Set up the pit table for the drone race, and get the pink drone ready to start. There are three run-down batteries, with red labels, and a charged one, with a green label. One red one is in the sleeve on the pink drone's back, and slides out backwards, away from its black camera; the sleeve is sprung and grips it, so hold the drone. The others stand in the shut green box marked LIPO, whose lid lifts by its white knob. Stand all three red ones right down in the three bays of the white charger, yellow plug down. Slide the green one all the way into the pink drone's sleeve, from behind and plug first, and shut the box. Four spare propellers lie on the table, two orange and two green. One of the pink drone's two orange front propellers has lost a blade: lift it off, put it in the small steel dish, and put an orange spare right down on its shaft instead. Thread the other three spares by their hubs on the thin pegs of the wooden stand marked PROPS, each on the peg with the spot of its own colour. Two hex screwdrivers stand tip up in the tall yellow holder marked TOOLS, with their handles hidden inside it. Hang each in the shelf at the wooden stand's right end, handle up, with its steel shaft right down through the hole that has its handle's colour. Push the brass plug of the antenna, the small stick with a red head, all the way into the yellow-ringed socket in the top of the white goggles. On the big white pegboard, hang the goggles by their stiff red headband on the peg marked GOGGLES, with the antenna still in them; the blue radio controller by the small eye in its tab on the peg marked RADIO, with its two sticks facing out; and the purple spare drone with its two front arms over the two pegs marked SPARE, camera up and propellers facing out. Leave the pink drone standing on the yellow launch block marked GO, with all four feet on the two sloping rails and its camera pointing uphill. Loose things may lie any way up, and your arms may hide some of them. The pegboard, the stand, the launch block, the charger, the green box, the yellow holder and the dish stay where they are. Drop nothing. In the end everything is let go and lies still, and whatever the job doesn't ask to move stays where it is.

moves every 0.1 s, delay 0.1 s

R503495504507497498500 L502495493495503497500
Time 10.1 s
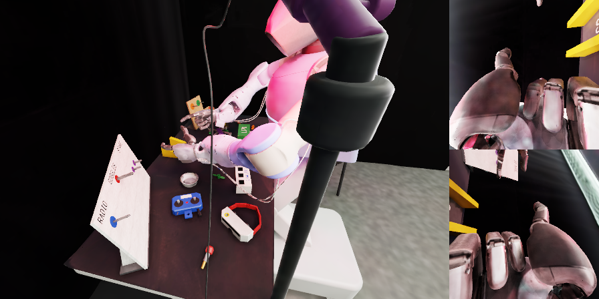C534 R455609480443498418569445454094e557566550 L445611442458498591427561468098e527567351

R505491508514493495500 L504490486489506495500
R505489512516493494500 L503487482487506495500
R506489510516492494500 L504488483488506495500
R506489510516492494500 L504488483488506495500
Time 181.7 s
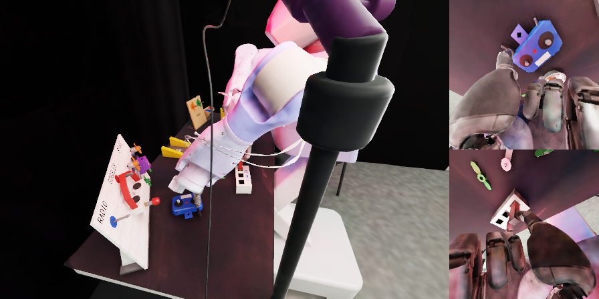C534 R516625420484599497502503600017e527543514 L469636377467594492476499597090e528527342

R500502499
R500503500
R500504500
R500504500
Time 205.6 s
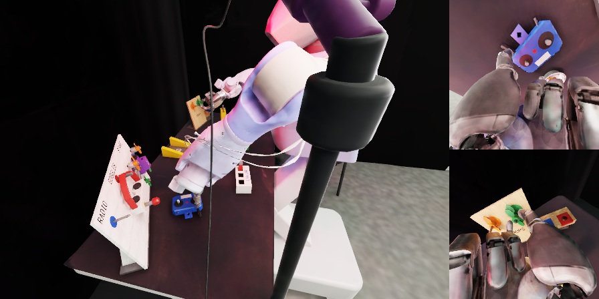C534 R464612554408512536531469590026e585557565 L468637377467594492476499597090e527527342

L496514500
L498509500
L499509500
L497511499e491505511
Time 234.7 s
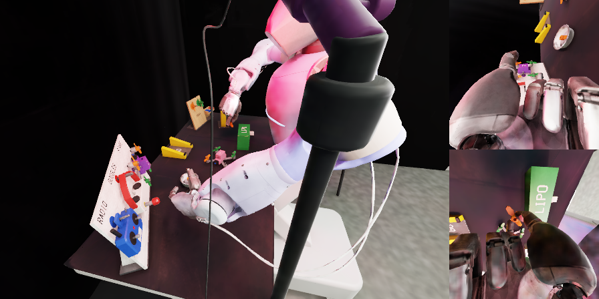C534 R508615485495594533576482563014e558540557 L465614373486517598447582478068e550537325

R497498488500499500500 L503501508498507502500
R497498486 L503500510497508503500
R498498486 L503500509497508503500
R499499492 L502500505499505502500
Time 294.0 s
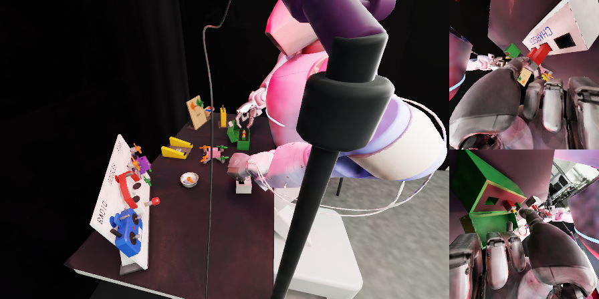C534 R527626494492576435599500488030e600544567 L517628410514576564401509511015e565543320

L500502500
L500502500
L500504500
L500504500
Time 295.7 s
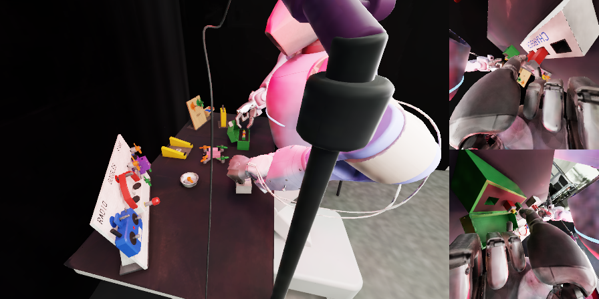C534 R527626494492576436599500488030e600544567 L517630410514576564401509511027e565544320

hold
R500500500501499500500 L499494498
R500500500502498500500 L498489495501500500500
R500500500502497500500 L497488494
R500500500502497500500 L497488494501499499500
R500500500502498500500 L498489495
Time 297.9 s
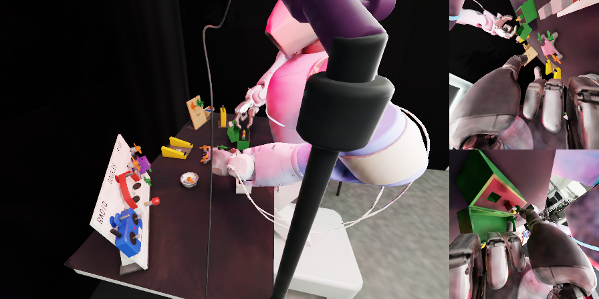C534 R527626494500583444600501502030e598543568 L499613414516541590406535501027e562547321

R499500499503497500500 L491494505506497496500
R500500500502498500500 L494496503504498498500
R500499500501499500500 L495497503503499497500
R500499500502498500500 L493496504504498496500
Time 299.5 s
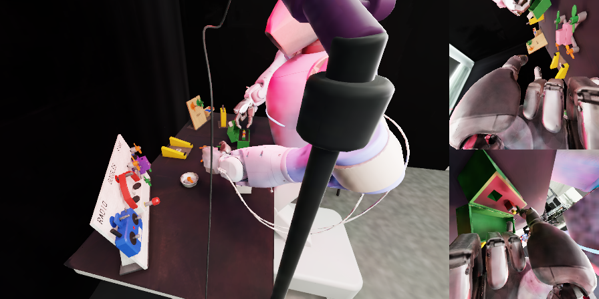C534 R527626494503586448600500507030e597542568 L491608417512523597412547500027e559553323

L496498502
R500500500501499500500 L497499502502499499500
L497499501502499498500
L497498501502499498500
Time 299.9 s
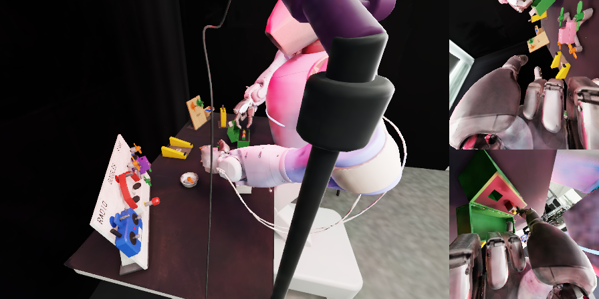C534 R527626494504586449600500508030e596542568 L489607418512520597413549500027e559554323

R500500500501499500500 L497498502502499498500
L497499502
hold
hold
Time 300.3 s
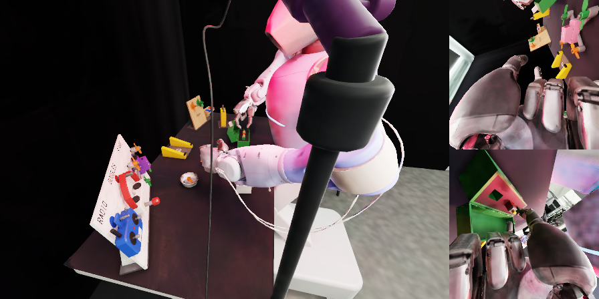C534 R527626494504586450600500509030e595542568 L488606419511518598414550501027e558554323

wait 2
R500505497
R500511495500499500500
R500513495
R500508497
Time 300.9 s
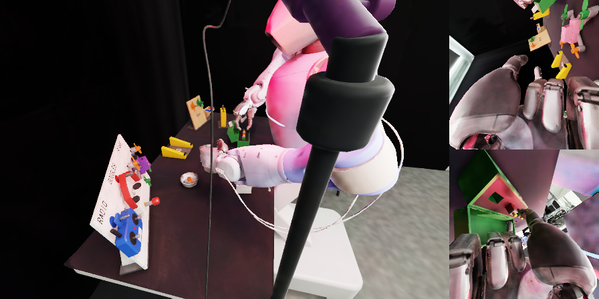C534 R527630492505586450600500510030e590542567 L488606419511518598414551501027e558554323

R500509496
R500512495
R501508497
R500503499
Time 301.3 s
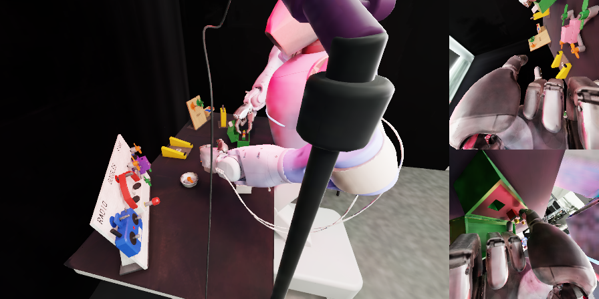C534 R527633490505586450600500510030e585542567 L488606419511518598414551501027e558554323

R500503499
R500502499500500500487
R499500500500500500487
R499500500500500500495
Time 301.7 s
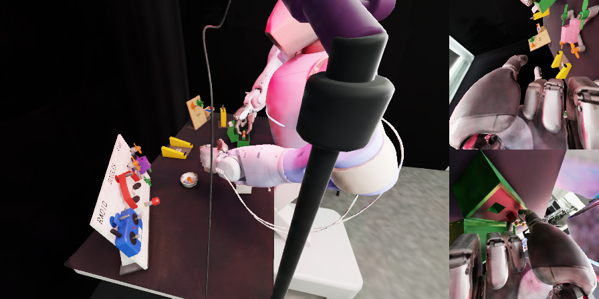C534 R527634490505586450600500510019e584542567 L488606419511518598414551501027e558554323

hold
hold
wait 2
R500500500500500500489
R500500500500500500489
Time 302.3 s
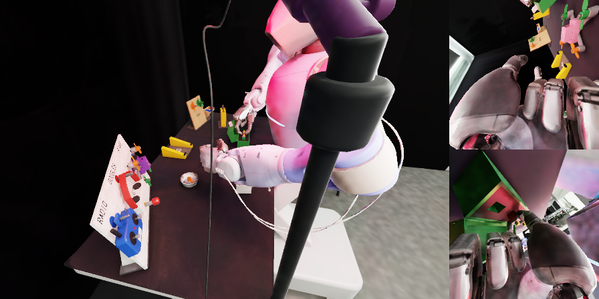C534 R527634490505586450599500510014e584542567 L488606419511518598414551501027e558554323

hold
hold
hold
R500491500
R500482500
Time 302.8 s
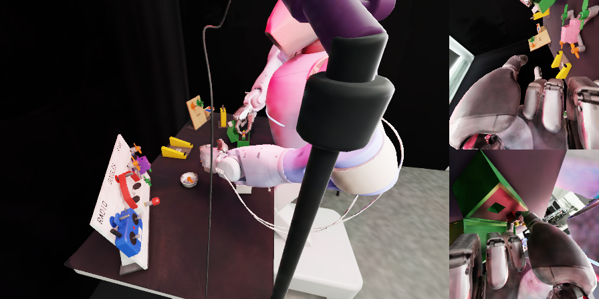C534 R527631490505586450600500510014e588542567 L488606419511518598414551501027e558554323

R500478500
R500478500
R500476500
R500473500
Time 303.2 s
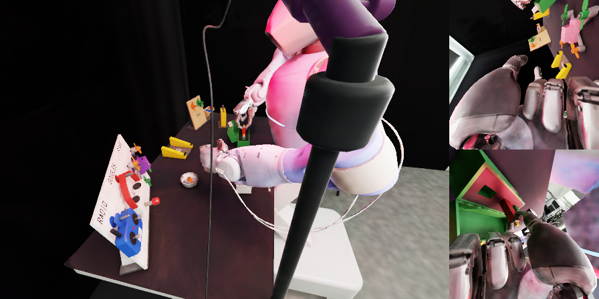C534 R527621490505586450600500510014e596542567 L488606419511518598414551501027e558554323

R500483500
R500495500
hold
hold
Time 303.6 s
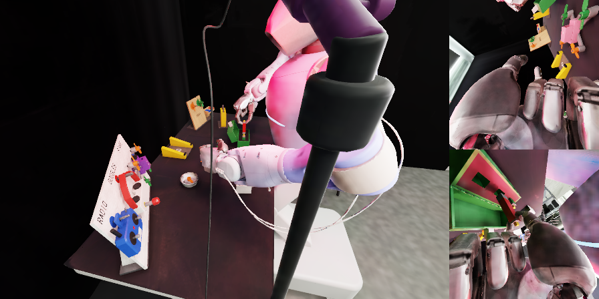C534 R526618490505586450600500510014e600542567 L488606419511517598414551500027e558555323

hold
R497495498499500500500 L499499500502499499500
R495490496497500500500 L498499501503498498500
R494488495497500500500 L497498502504498497500
R494489496497501500500 L496498501504497497500
R494489496497501500500 L497498501504497497500
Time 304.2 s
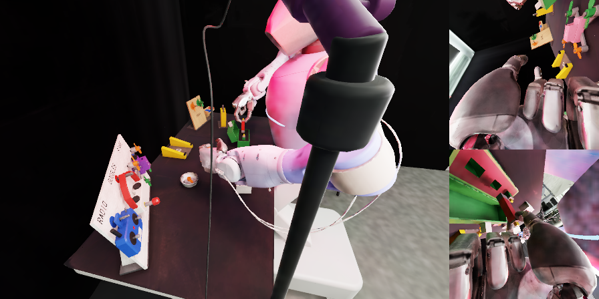C534 R524614489505584446600500509014e600542568 L487606419508513599416554500027e558555324

R494488495497500500500 L497498502504498497500
R494488495497500500500 L497498502504498497500
R495490496 L497498501503498498500
R495491496498501500500 L497498501503498498500
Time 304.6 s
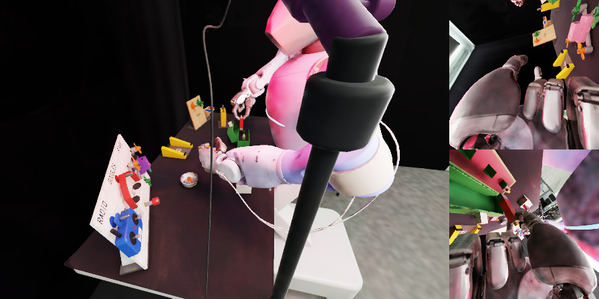C534 R522609486504582443600501509014e598541568 L486605420506507600418557501027e558557324

R494490496497501499500 L497498502504497497500
R493488495496501500500 L497498502504497497500
R493488495496501500500 L497498501504497498500
R493488495496501500500 L496498501504497498500
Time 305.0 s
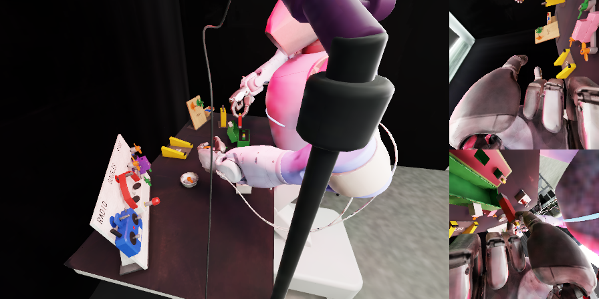C534 R519604484504578438600500507013e597540568 L484604420502501600420560501027e557558325

R493489495497501500500 L496498502504498497500
R493489496497501500500 L497498502504498497500
R494490497 L498498501503498497500
R493491495496501500500 L497498501503498497500
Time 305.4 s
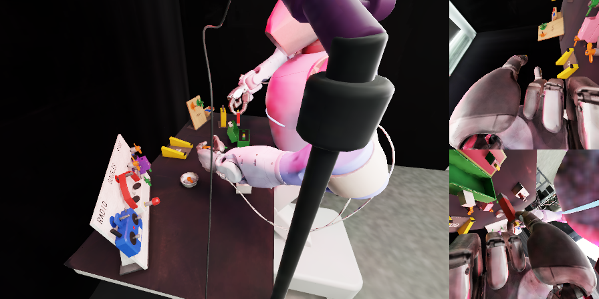C534 R517600483504576436600501506013e595539568 L483603421499497600423563501027e557559325

R492492494494502499500 L496498501503497497500
R491492494494503499500 L497499501503497497500
R490491493494502499500 L497499501504497497500
R490491493494502499500 L497498502504497497500
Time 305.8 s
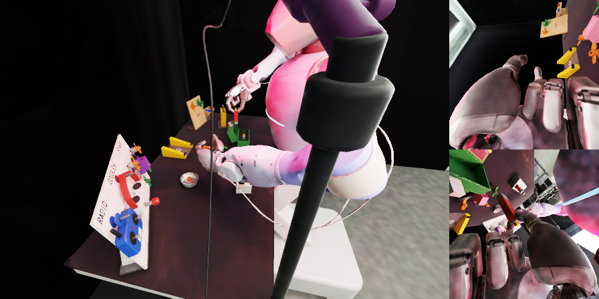C534 R512596480503569428600499503013e591538567 L482603422495492600426567502027e557560325

R491492494494502499500 L496498502504498498500
R494495496497502500500 L498499501503499499500
R493496495496502499500 L498499500503498498500
R491496493493503498500 L497498501503497497500
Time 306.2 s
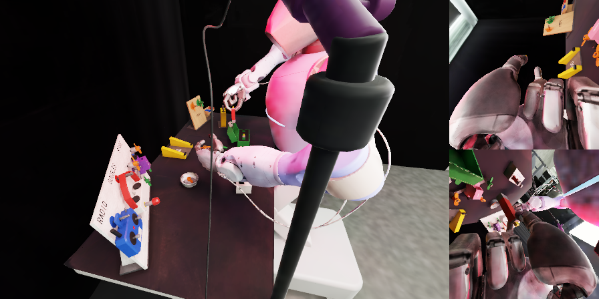C534 R509594477502564423600497500013e587537567 L480602422492488599428569503027e557561326

R489496493492504499500 L497497502503497497500
R489495493492504499500 L497498502504498497500
R493497494495502499500 L497499501503499498500
R492498494494503498500 L497499501503498498500
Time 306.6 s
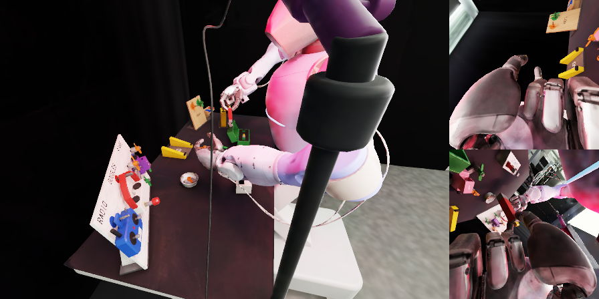C534 R505592474499555417600495495013e581537566 L479601423489484598430571504027e557562326

R489498493491504498500 L497498501503497497500
R489498492491504498500 L497498501504497497500
R490498493492504498500 L497499501504498498500
R490499493492504498500 L497499501503498498500
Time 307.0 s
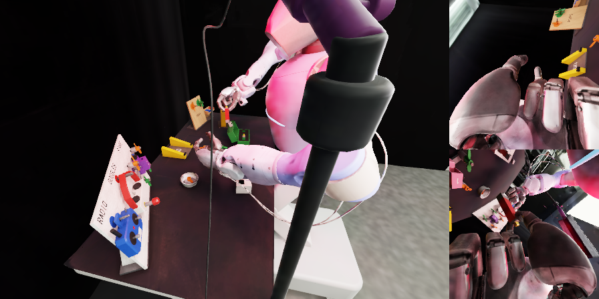C534 R501591471496544410599490491013e576538564 L478601423485479597433574505027e556563327

R489500492491504497500 L497498501503497497500
R489500491491504497500 L497498501504497497500
R491500493493504498500 L497499501503498497500
R490501494492504498500 L497498501503498497500
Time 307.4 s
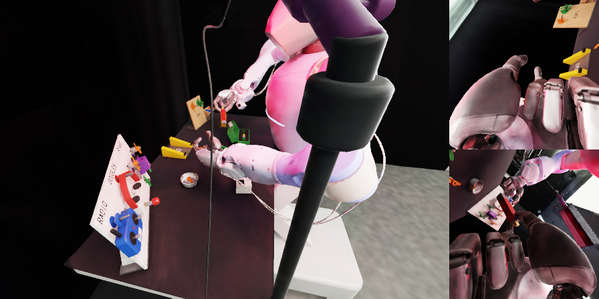C534 R497591468493534406598486487013e571540563 L477600424481476595435576506027e556564327

R489501493491505497500 L497498501504497497500
R489500491491505497500 L497498502504497497500
R491500493493504498500 L497499501503498498500
R491501494493504498500 L497499501503498498500
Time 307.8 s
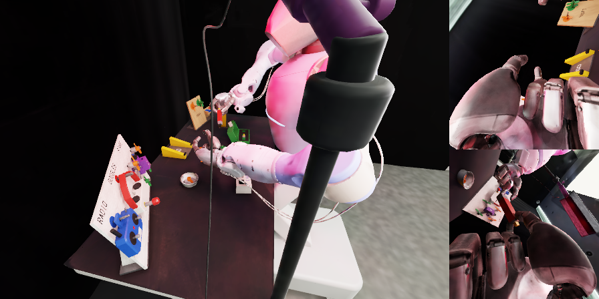C534 R492591465487521403596479482013e565545560 L476599424477472593438578508027e556566328

R489500493491505497500 L497498501504498497500
R489500492490505496500e493518495 L497498501504497497500
R492500494493503497500e498516497 L497499501502498498500
R492501494494504497500 L497499501502498498500
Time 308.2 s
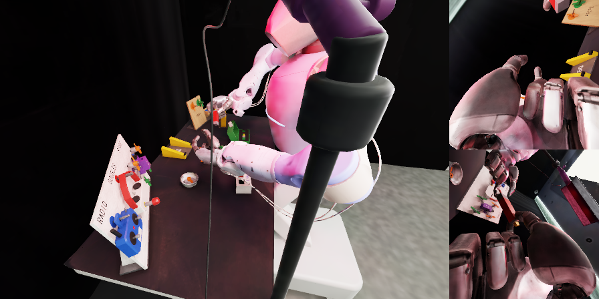C534 R488591462481510402594472479013e562550558 L474598425473469591441580510027e556567329

R490501493492505496500 L497498501504498497500
R489501492490506496500 L497498502504497497500
R493501495494504498500 L498499501502498499500
R493500495494504497500 L498499500502498499500
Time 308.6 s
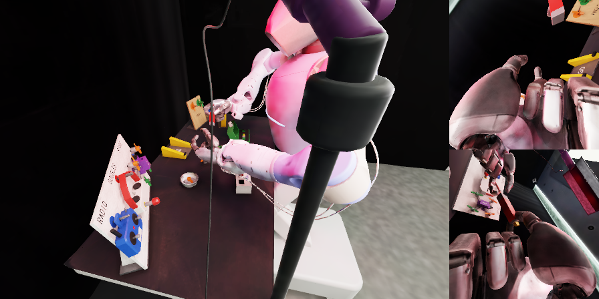C534 R485591459475500403591465477013e560556555 L473598425469466589443581511027e556568329

R489500493491506495500e500522494 L497499500504498497500
R489501491491506495500e500525492 L497498501504498497500
R489501493491507494500 L497498502503497497500
R490500493490507494500 L497499502503497497500
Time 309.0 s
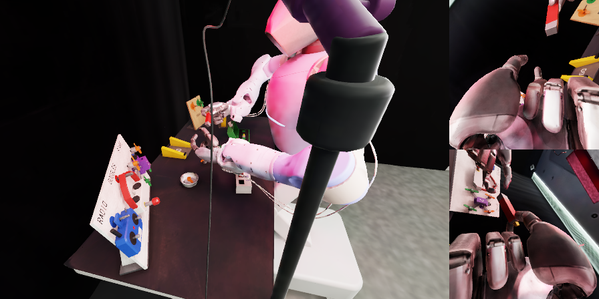C534 R480591455465489407585454474013e559563552 L472597426465463586446583513027e556570330

R491500493491506494500 L497499501504498498500
R491501493493506494500 L497499500503498498500
R492501494493505495500e504522491 L497499500503498498500
R493500495493505495500e506523492 L498499501503498498500
